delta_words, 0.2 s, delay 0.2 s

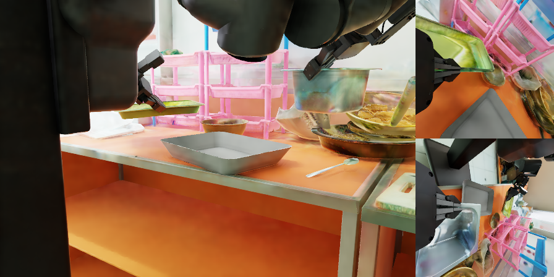R 229 -8 750, -43 61 67, 77 -13 62, 4. L -160 103 1123, 55 60 58, 28 52 -80, 4. Camera 240, 0 19 98, 100 0 0

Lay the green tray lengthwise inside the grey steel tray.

R right 0 close 4 L right 20 up 15 near 102 cw 26 tipright 1 close 4
